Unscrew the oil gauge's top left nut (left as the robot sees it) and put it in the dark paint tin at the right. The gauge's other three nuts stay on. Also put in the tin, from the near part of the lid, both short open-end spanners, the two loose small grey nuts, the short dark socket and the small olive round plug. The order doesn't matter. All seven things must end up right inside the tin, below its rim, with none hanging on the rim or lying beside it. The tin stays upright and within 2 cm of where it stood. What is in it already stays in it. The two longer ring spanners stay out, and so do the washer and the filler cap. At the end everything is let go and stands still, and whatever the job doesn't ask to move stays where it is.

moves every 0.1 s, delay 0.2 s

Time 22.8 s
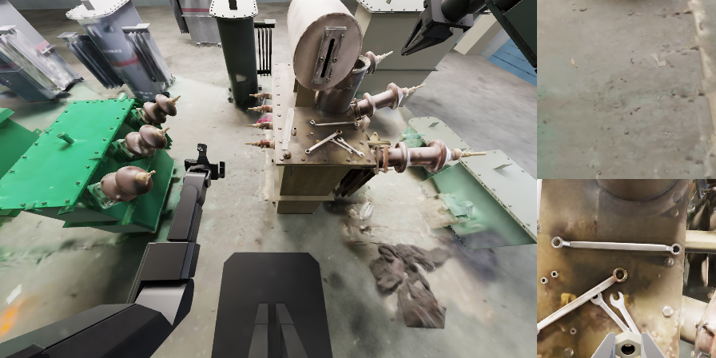C560 R595544381488589544599510508012e626519288 L438631349487555583599516504099e436606232

B521500500
B521500500
B521500500
B521500500
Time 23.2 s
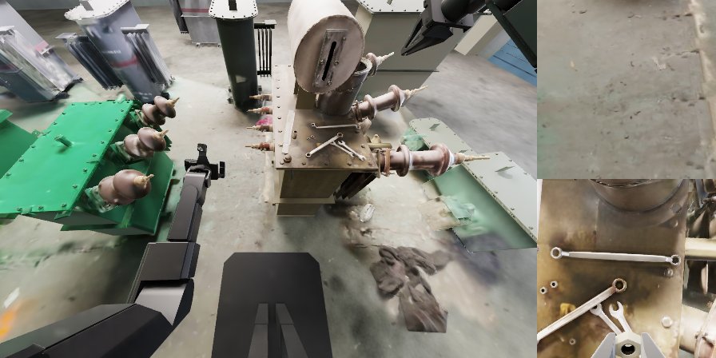C560 R594544378489589544599510506012e624520284 L437632348489555583599516503099e433606231

B520500500
B520500500
B520500500
B521500500
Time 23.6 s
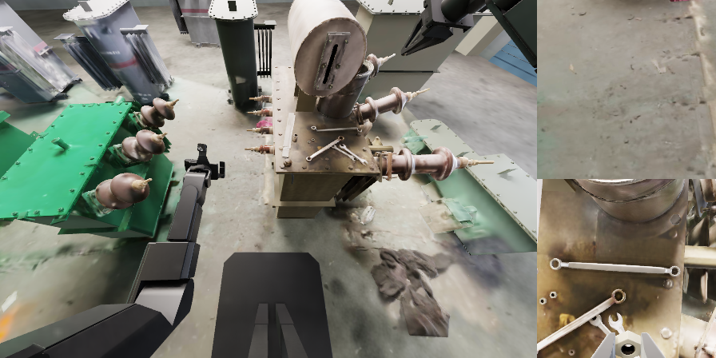C560 R593545381488589544599510508012e624520288 L436632349488555583599516504099e434607232

B521500500
B521500500
B521500500
B521500500
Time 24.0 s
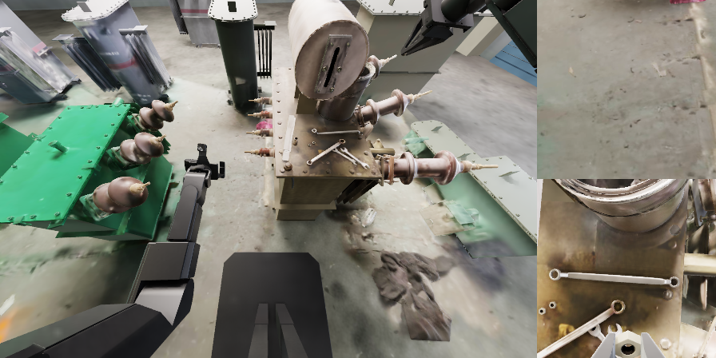C560 R594546379489589544599510507012e624522285 L437634349488555583599516503099e434608232

B520499500
B520499500
B520500500
B521500500
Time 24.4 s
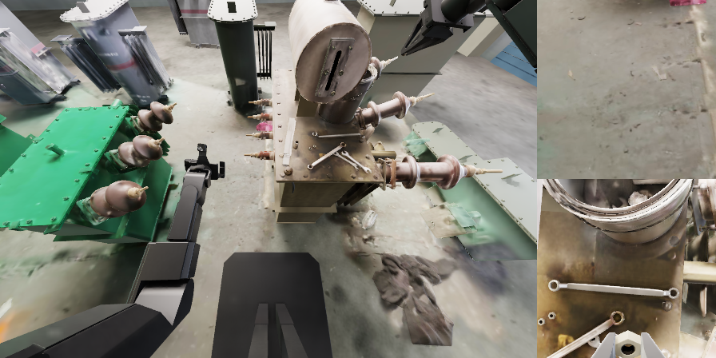C559 R593542379489589544599510506012e623517285 L436629350489555583599516502099e432603233

B521500500
B521499500
B521499500
B521499500
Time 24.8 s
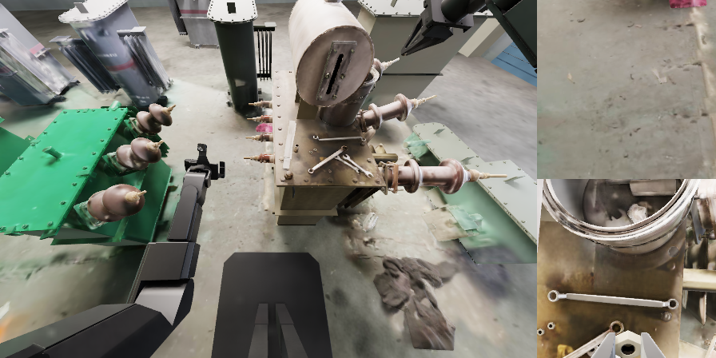C560 R598544379489589544599510506012e628519286 L441631351489555583599516502099e437605234

B520499500
B520499500
B520499500
B521499500
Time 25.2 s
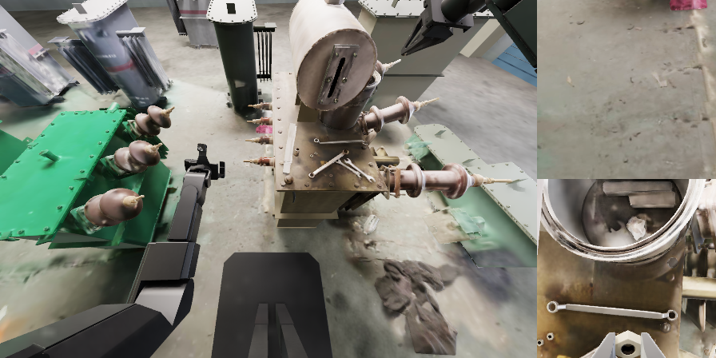C559 R592540377489589544599510506012e622515283 L435627349489555583599516502099e430602232

B521500500
B521500500
B521500500
B521500500
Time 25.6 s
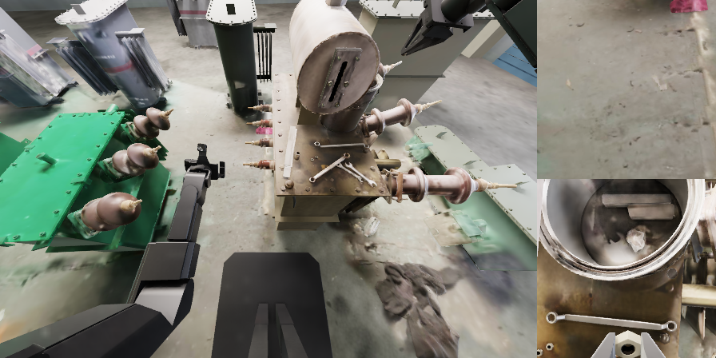C559 R594545381489589544599510507012e624520288 L437632351488555583599516503099e433607234

B520499500
B520499500
B520499500
B520499500
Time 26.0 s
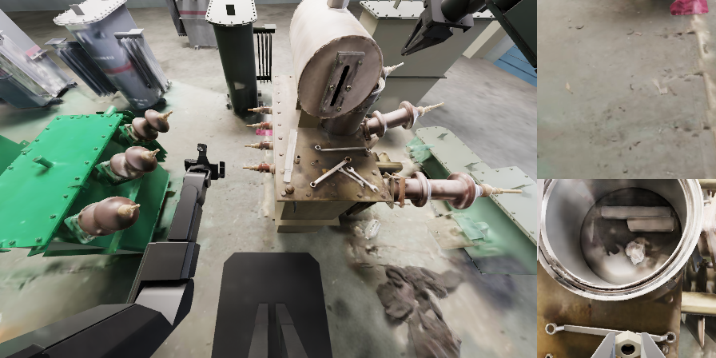C560 R592545379488589544599510507012e622520286 L435632349488555583599516503099e431606232

B521499500
B521500500
B521499500
B521499500
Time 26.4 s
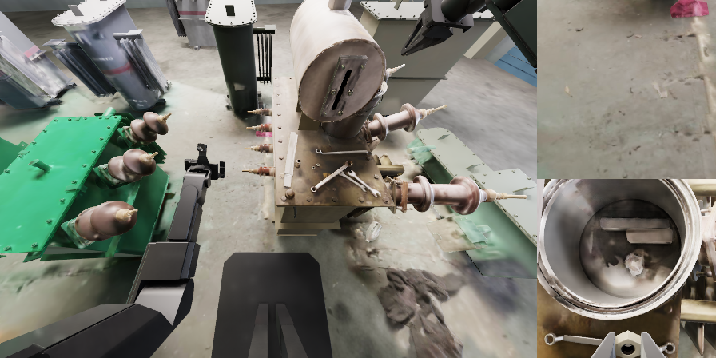C559 R595544381489589544599510507012e625520287 L438632351488555583599516503099e434606233

B521499500
B521499500
B520500500
B520500500
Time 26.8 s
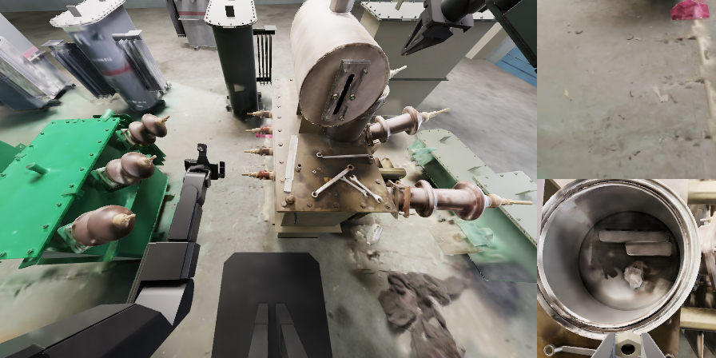C560 R589543379489589544599510507012e620518285 L432630349488555583599516503099e429604231

B515500500
B511500500
B506500500
hold
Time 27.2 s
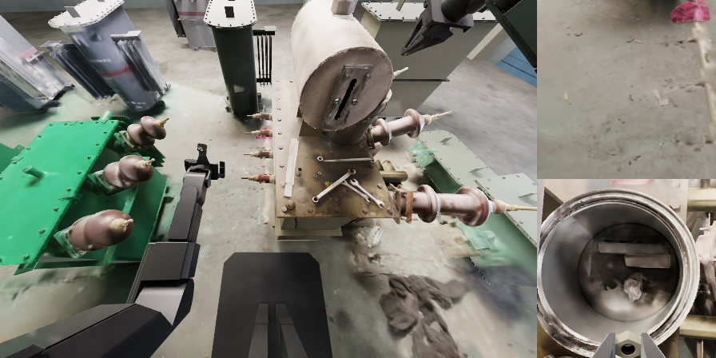C559 R591546383489589544599510506012e622521290 L434633354489555583599516503099e430607237

hold
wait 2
R499509505
R498518510
R498534517499499500490
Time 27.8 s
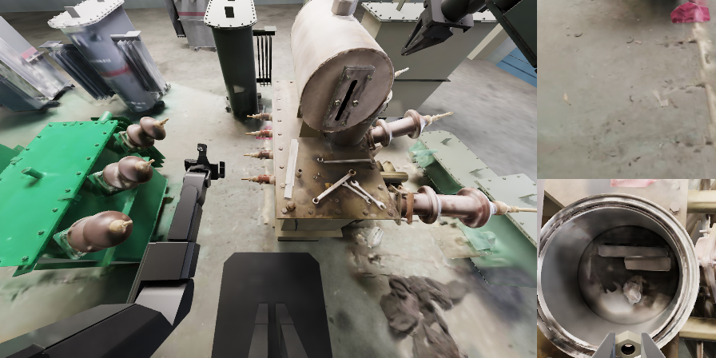C560 R595539378489589544599510506012e625515284 L438626348489555583599516503099e434601231

R492542522
R489546521e482508518
R491544518e482508516
R493539514
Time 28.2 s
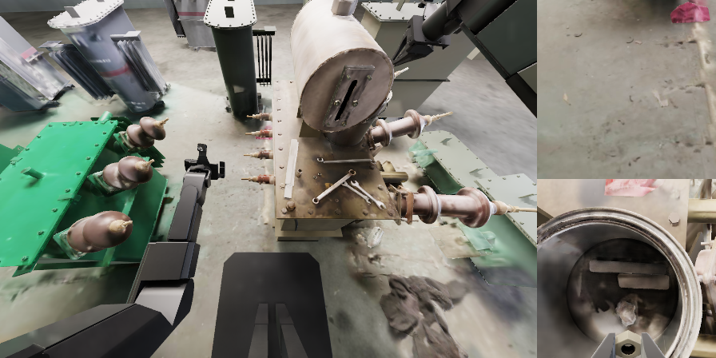C560 R596551384488588546599509507012e622518287 L438626348489555583599516503099e434601231

R492538513
R489539510
R489540509
R489537508
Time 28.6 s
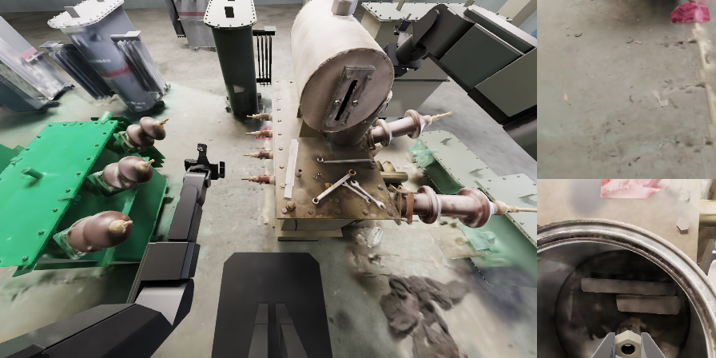C560 R594565390488588545599510506012e616522291 L438626348489555583599516503099e434601231

R489535507
R488532506
R487530506
R487528504
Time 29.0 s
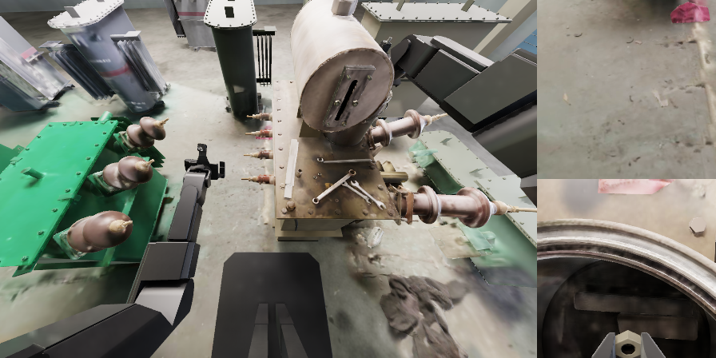C560 R591578393489589545599510506012e611527295 L438626348489555583599516503099e434601231

R488527502
R489526499
R490525498
R490520498
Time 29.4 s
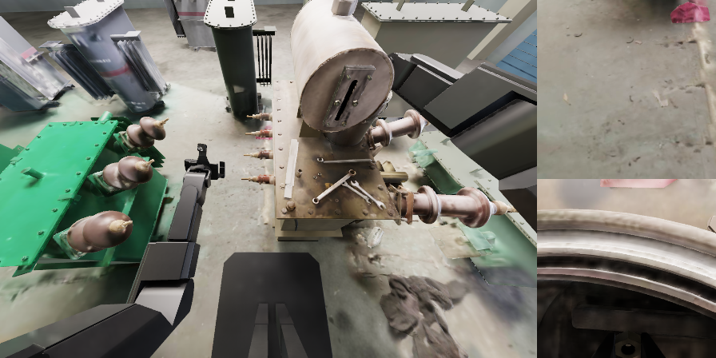C560 R589588395489589545599510506012e607531297 L438626348489555583599516503099e434601231

R490516499
R491508500
R493504500
R493502501500498499514
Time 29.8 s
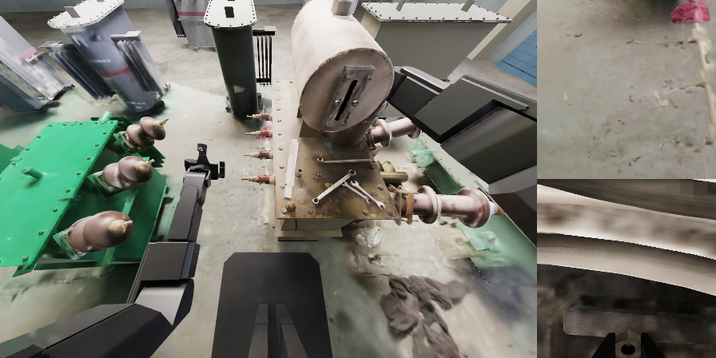C560 R587594394489589544599510506012e605534297 L438626348489555583599516503099e434601231

R493501501500498499511
R493501501500499500509e497505500
R493501501e497505500
R491501501
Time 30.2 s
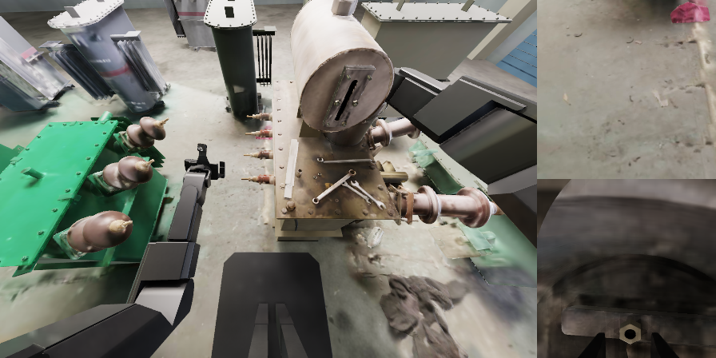C560 R588595394490589544599508506022e605534297 L438626348489555583599516503099e434601231

R496500500
hold
hold
hold
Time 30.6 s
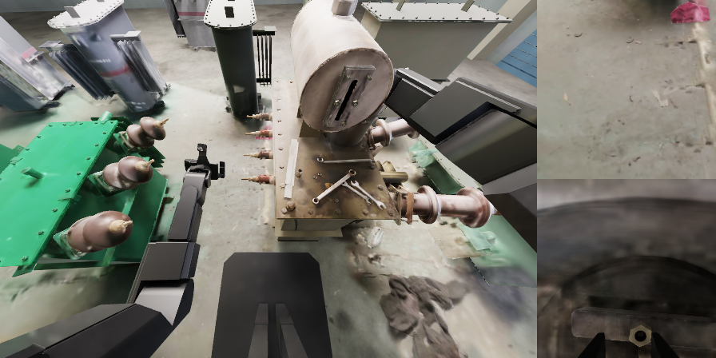C560 R586595394489589544599509507022e604535298 L438626348489555583599516503099e434601231

hold
hold
hold
hold
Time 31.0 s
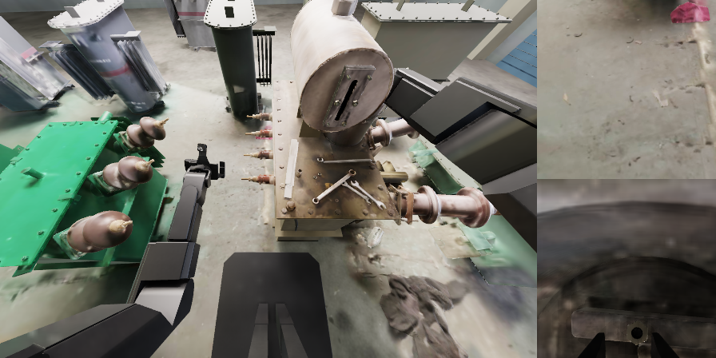C560 R586595394489589544599509507022e604535298 L438626348489555583599516503099e434601231

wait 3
R503491501
R506482502
R508473504
R510466505
R516461502
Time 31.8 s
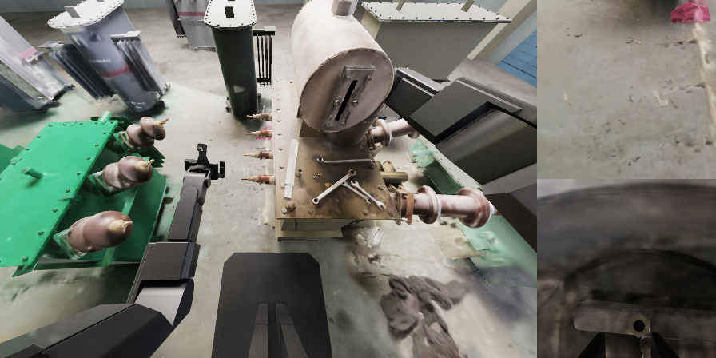C560 R585594393488590542599509508022e605535297 L438626348489555583599516503099e434601231

R521461498
R520458494
R516454493
R514446487
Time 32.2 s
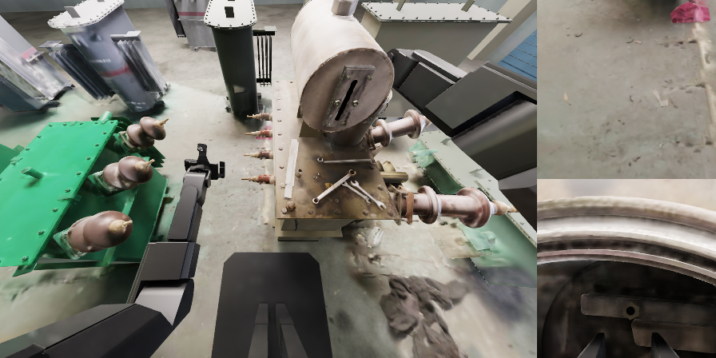C560 R588583393489590542599509508022e609530296 L438626348489555583599516503099e434601231

R514440482
R512451465502498499500
R509466452501496499500e539496462
R504485441500494498500e539502457
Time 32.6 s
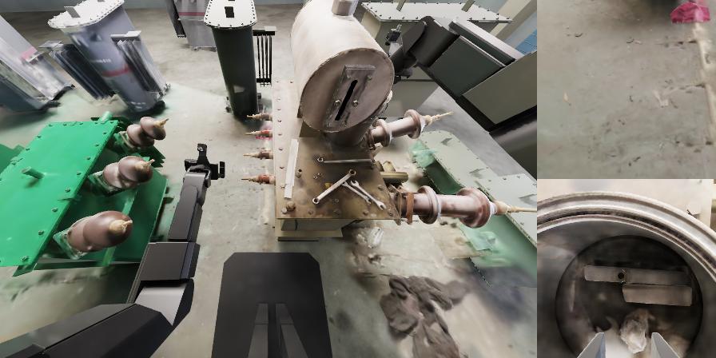C560 R592566386489590542599509507022e618525290 L438626348489555583599516503099e434601231

R501500438499495498500
R498507436498494498500
R497507437498494498500
R498513439497493497500
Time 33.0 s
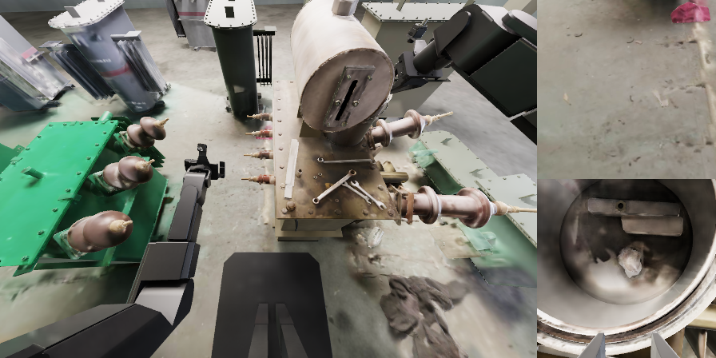C560 R594561365489591540599507511022e631525275 L438626348489555583599516503099e434601231

R497518440496492497500
R497525442495493497500e518490465
R497530444495493497500e515489468
R498535444494493496500
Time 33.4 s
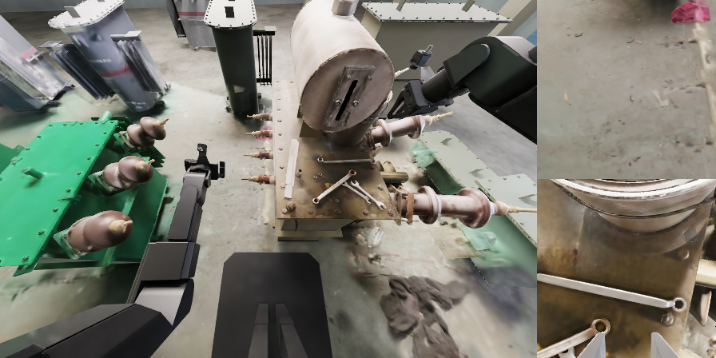C560 R592567343488593535598505519022e639524260 L438626348489555583599516503099e434601231

R497539443493493496500
R496539448492491496500
R496539453492490495500
R495542463488485492500
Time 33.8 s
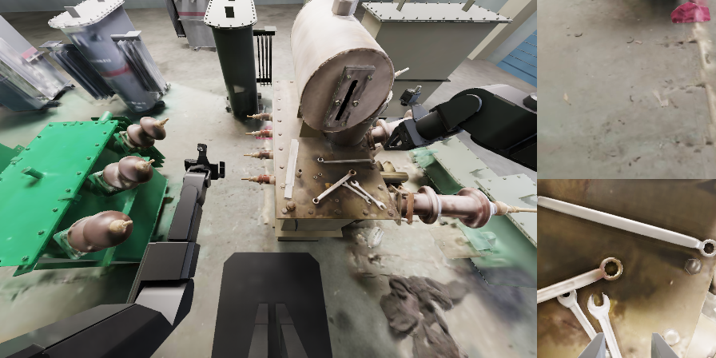C560 R590580323489595528596503528022e643522251 L438626348489555583599516503099e434601231

R494544467483480490500
R494544480484482491500
R490546490486483493500
R494541500492491496500
